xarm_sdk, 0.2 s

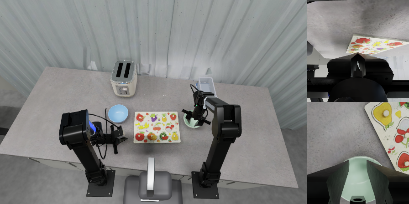R 313 -230 101, -14 8 -99, 47 88 0, 29. L 219 167 71, 21 -78 -59, 96 27 -1, 0. Camera -104 19 1037, 52 -1 -86, 2 -100 2
right.set_servo_cartesian([313.4, -229.7, 100.7, 179.8, -9.1, 151.7])
right.set_gripper_position(268)
left.set_servo_cartesian([218.9, 167.0, 71.4, -178.9, 53.5, 106.8])
left.set_gripper_position(0)

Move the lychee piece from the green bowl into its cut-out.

right.set_servo_cartesian([313.5, -235.9, 108.7, 179.4, -8.6, 151.9])
right.set_gripper_position(272)
left.set_servo_cartesian([221.7, 163.4, 77.9, -180.3, 55.7, 105.6])
